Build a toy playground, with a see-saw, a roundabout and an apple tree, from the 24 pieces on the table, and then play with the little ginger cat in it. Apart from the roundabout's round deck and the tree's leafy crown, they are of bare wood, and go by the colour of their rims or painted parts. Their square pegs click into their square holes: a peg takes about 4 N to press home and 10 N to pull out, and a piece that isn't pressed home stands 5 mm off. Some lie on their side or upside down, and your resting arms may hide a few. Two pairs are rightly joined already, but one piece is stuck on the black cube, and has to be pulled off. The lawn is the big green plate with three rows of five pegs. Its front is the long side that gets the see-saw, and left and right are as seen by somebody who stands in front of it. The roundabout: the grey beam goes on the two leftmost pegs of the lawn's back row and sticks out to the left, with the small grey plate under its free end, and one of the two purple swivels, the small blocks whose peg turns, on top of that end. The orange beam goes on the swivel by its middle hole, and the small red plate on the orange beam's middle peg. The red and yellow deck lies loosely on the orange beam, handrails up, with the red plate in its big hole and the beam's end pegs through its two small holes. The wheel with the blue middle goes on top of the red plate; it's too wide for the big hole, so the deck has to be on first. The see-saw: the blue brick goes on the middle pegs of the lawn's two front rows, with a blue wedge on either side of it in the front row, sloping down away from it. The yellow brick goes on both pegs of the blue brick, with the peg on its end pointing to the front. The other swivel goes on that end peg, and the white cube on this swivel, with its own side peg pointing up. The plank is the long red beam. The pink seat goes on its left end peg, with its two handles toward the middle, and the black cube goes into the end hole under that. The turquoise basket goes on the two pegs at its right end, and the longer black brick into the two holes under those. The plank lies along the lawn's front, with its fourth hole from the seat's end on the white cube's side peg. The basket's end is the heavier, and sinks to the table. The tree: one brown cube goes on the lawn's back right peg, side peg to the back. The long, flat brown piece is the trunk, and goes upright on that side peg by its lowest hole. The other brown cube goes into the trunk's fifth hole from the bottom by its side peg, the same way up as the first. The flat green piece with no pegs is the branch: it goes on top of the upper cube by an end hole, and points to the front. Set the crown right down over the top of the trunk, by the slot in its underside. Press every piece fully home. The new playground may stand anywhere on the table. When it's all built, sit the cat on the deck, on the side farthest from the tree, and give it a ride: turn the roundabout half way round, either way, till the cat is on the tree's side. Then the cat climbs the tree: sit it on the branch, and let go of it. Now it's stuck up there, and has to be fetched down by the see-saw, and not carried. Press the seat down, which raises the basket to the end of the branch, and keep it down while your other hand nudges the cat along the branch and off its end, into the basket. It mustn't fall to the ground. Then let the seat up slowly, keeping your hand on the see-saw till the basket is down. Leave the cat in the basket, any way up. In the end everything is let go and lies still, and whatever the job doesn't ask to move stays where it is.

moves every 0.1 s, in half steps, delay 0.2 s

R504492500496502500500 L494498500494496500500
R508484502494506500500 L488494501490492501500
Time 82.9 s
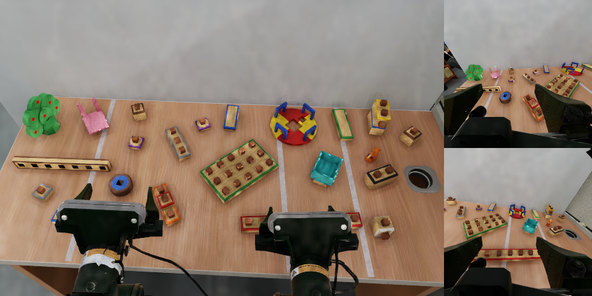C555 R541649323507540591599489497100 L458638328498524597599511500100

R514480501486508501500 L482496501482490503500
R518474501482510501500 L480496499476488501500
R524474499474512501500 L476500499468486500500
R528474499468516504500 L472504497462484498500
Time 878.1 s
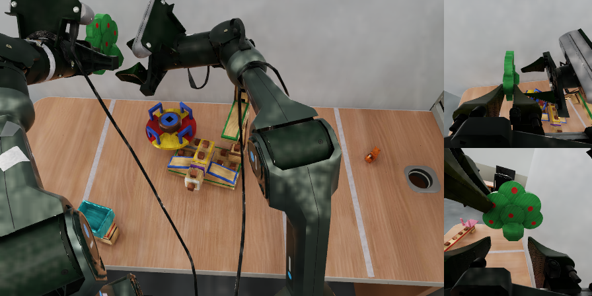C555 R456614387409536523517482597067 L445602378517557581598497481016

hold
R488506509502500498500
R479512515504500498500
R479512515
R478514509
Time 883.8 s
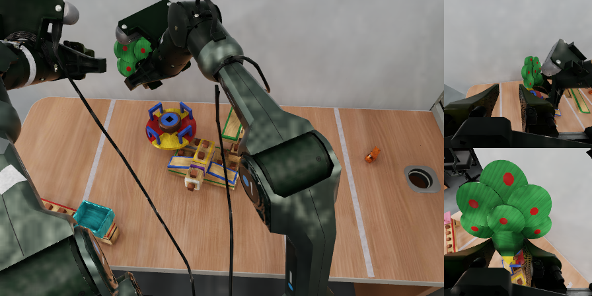C555 R473621382460583540574503568046 L444596370517556581598497481038

R574482502511550487490
R574478504515550487490
R574472506518548491490
R572468506522548493490
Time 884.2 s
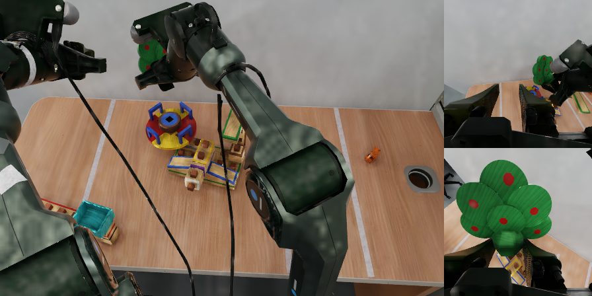C555 R484620381479585549589495546046 L444596370517556581598497481038

R572466506526546495490
R570462506528544495490
R560462507528538497490
R552462507528534497490
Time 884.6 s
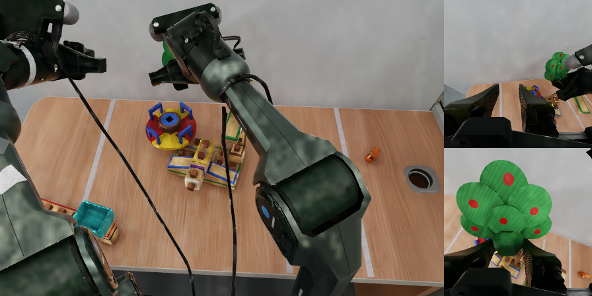C555 R495617380498581559597487521046 L444596370517556581598497481038

R544464506528528499490
R540464506528524499490
R544460504532526500490
R548456501536528500490
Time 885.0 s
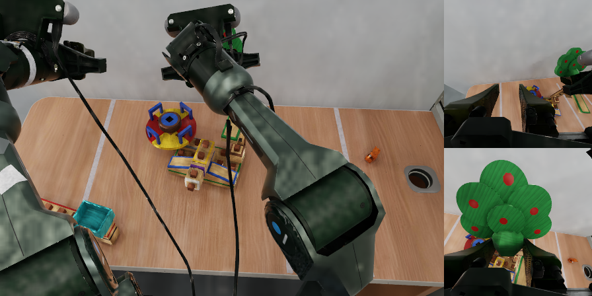C555 R503614380510573567599485502046 L444596370517556581598497481038

R550452501540528502490
R548452499544526504490
R532460502534518502490
R526462501536514504490
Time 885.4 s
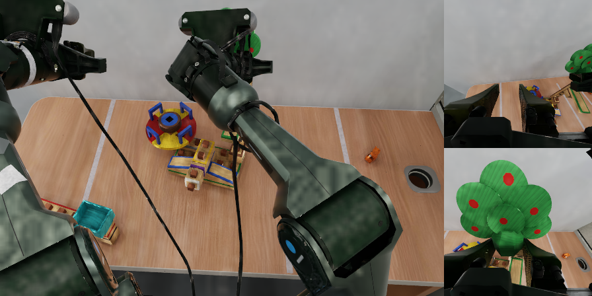C555 R510610378521561576598486484046 L444596370517556581598497481038

R524466499536512504490
R520470499532508504490
R514476499532506504490
R510482497530502502490
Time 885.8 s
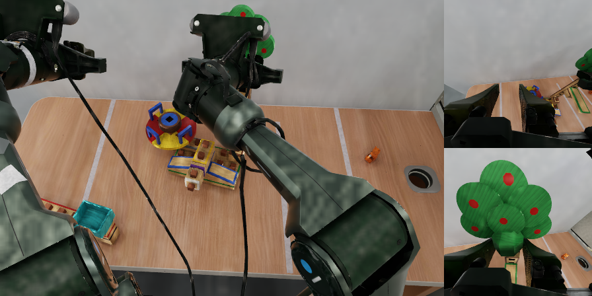C555 R514608377527549583596493473046 L444596370517556581598497481038

R504490498526500503490
R500494498520498503490
R498496500514498501490
R498498500512496501490
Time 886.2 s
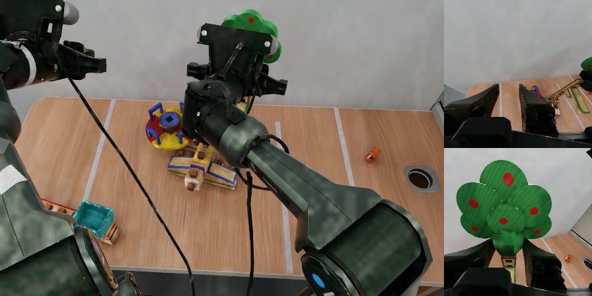C555 R516608376527541587596499471046 L444596370517556581598497481038

R498494500510496499490
R498490502510496497490
R500486502508498498490
R500484502506498498490
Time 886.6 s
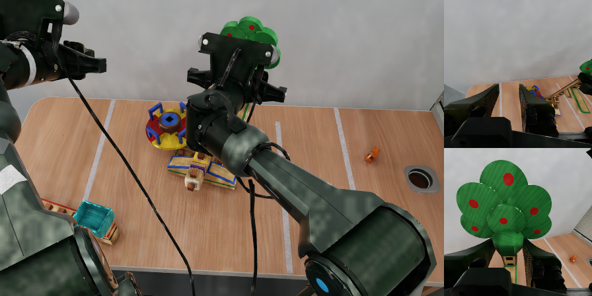C555 R515610376525539589596502472046 L444596370517556581598497481038

R500484502506498498490
R500484504506498496490
R500486504506500496490
R500492502
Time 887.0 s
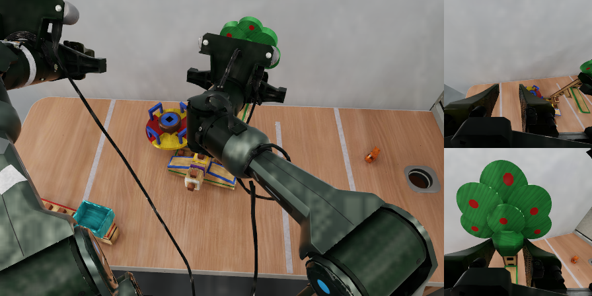C555 R515609376525537589596501473046 L444596370517556581598497481038

R500496500
hold
hold
hold
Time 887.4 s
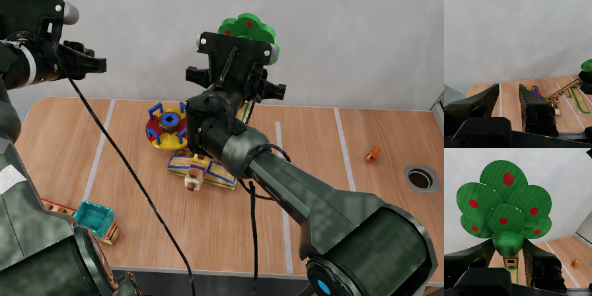C555 R515608377524535590596501474046 L444596370517556581598497481038

hold
hold
hold
hold
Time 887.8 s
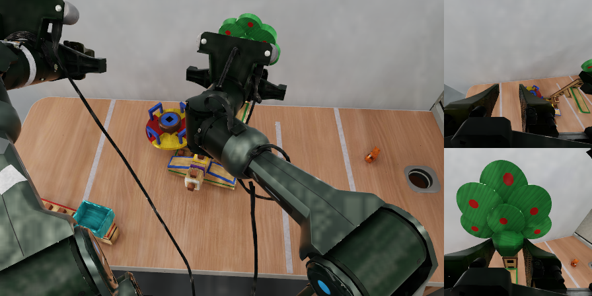C555 R515608376525535590596501473046 L444596370517556581598497481038

hold
R500512502
R500522502
R500524502498498498490
R498526502
R496526504
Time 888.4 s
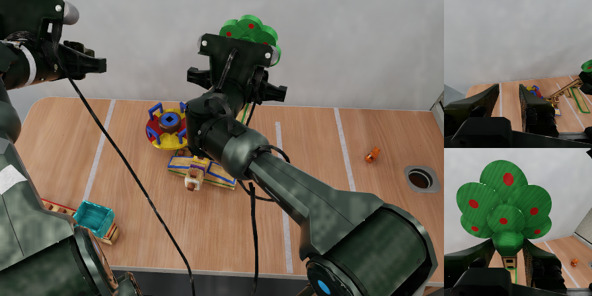C555 R516610376526535590596501472046 L444596370517556581598497481038

R494526504
R494522504
R496522502
R496524502
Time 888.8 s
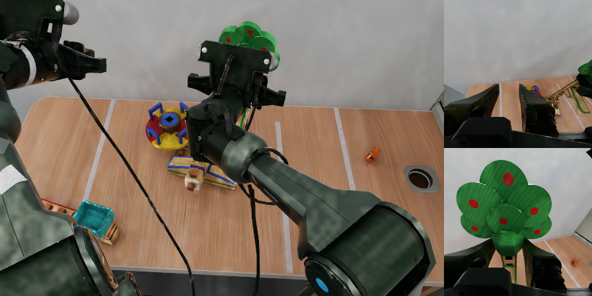C555 R515612376525535590596500473046 L444596370517556581598497481038

R496520502
R496516502
R496510502
R496510502
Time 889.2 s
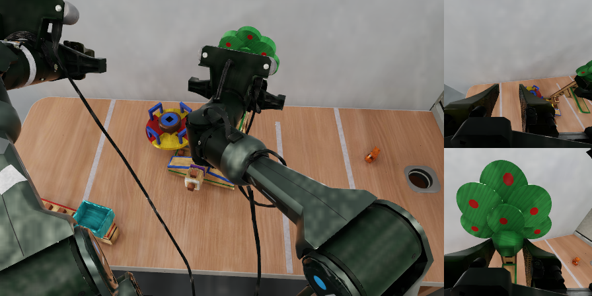C555 R515614376525535590596500473046 L444596370517556581598497481038

R496510502
R496508502
R496508502
R498504502
hold
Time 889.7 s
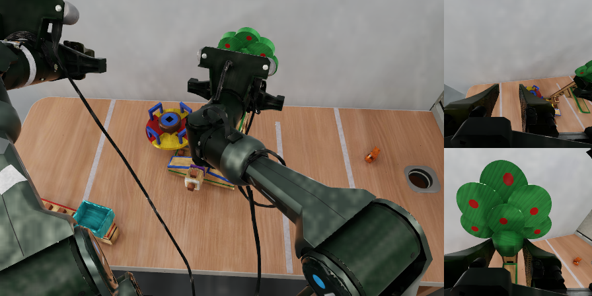C555 R515615376524535590597500474046 L444596370517556581598497481038

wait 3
R504502498502502498490
R504502496
R504502496
R504500496
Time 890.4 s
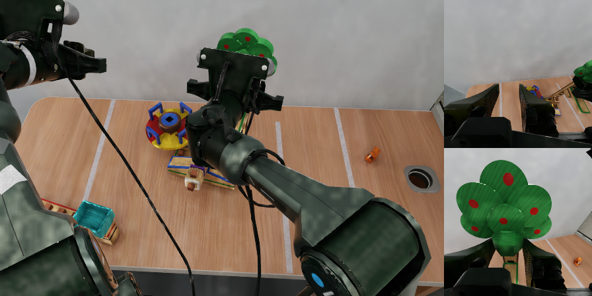C555 R515616376524535590597499474046 L444596370517556581598497481038

R502502498
R502504498
R500508498
R500510498
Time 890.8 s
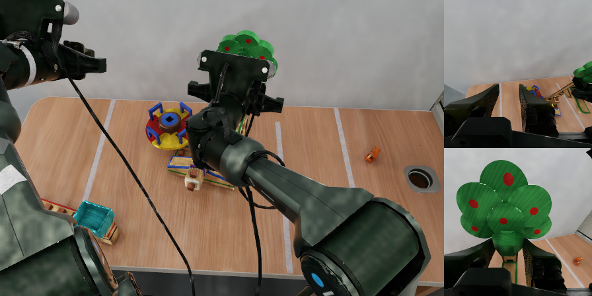C555 R515616376524535590597499474046 L444596370517556581598497481038

R500516498
R500522498
R500520498
R500518498
